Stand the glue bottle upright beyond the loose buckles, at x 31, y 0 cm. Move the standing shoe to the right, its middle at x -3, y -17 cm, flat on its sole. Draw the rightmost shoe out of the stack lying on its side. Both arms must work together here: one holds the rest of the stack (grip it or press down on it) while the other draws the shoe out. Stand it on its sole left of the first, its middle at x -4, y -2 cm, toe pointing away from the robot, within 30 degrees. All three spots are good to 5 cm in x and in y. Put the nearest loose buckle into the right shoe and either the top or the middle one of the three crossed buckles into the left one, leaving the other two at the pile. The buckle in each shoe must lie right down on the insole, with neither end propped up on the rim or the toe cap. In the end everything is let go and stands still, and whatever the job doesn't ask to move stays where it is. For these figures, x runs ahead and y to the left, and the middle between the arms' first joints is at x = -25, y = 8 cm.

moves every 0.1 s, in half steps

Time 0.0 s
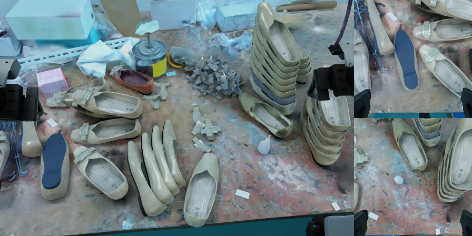C550 R592600358496588548600501507090 L415600342495588547600502508090

R494520499500498500500
R488538499500496500500
R482562498502492500494
R478562502510490499494
R479550508514490499500
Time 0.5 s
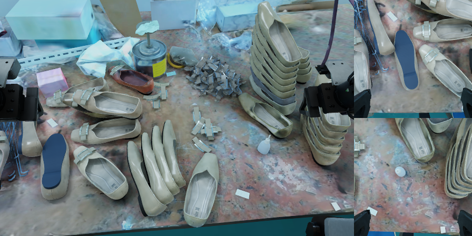C550 R590613355494591542599502510085 L415600342495588547600502508090

R477546516518488500495
R476550522518488500495
R472558520516486499500
R472560518516486499495
R472558520518486500495
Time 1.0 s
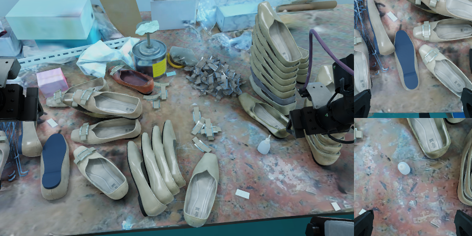C550 R585629353491590542599502516077 L415600342495588547600502508090

R472556520520486500500
R474548522520486502500
R476538524520488502500
R480526526518490502500
R480516524518490502500
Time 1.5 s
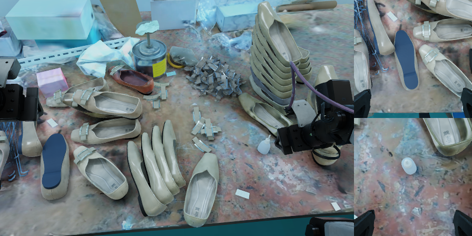C550 R582643353489589543597502522076 L415600342495588547600502508090

R482510523516492501500
R484508519514492501494
R487506517512492501494
R487504515512494501500
R487506513510494503500
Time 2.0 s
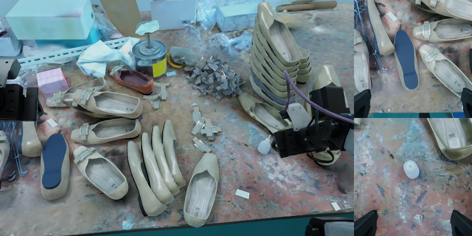C550 R580647354488588546597501525071 L415600342495588547600502508090

R487506513508494503500
R489506513508494503500
R489502513508494503500
R489500509506494502500
R489496509506496502500
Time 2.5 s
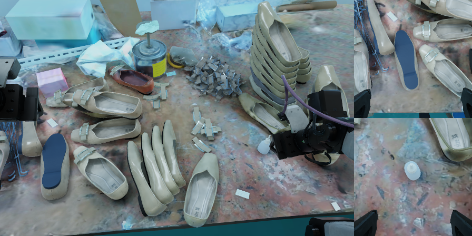C550 R580649354487587547597501525071 L415600342495588547600502508090

R491496509506496502500
R491496507506496502500
R491496507504496502500
R494496505
R496496506
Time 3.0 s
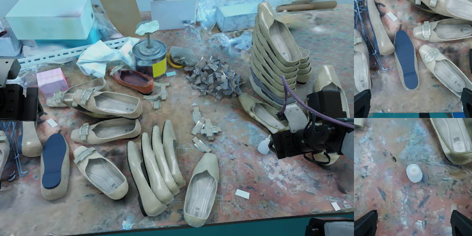C550 R579648355486587548596501527071 L415600342495588547600502508090

R498498504
hold
hold
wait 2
R497520512
R494540522
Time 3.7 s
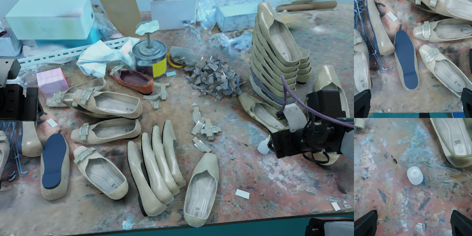C550 R578650356485586548596501528071 L415600342495588547600502508090

R491564533500500498495
R491574539502502498495
R492568546506504499494
R496560552510506499494
R495554556512506499495
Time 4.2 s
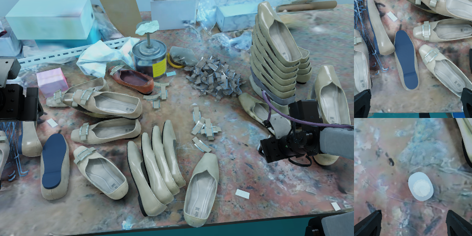C550 R575666361484588544595502530062 L415600342495588547600502508090

R497548554512506499500
R498544550510506499500
R501522536510506499500
R504506524508506499500
R505494516508506499495
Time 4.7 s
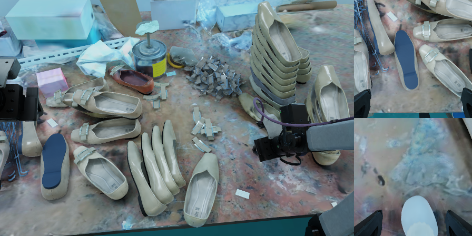C550 R574673367484587546595502530061 L415600342495588547600502508090

R505496508504506498495
R506498504502506498492
R506500501500506498492
R506502501500504498492
R504502498500504498492
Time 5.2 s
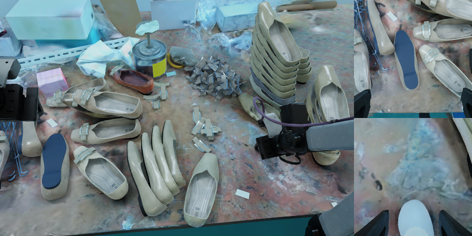C550 R575672368485586549596501528046 L415600342495588547600502508090

R502502498500502500492
R502502498498500500492
R500502498498500500492
R500500498500500500492
R500500498500500500492
